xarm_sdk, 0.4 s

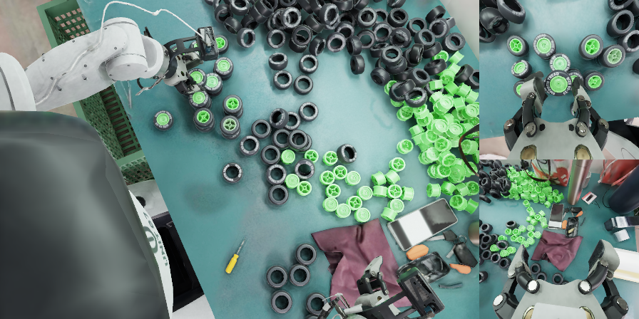R 463 -247 235, 81 11 -58, 15 -99 1, 120. L 299 352 86, 50 -9 -86, -18 -98 0, 51. Camera 227 -46 1029, 8 18 -98, 91 -43 0
right.set_servo_cartesian([463.5, -247.1, 235.3, 178.5, -54.8, 9.6])
right.set_gripper_position(850)
left.set_servo_cartesian([298.8, 351.8, 86.3, 180.0, -30.2, -10.3])
left.set_gripper_position(362)

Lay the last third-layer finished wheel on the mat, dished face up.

left.set_servo_cartesian([245.9, 371.5, 75.0, 180.0, -30.1, -10.1])
left.set_gripper_position(76)
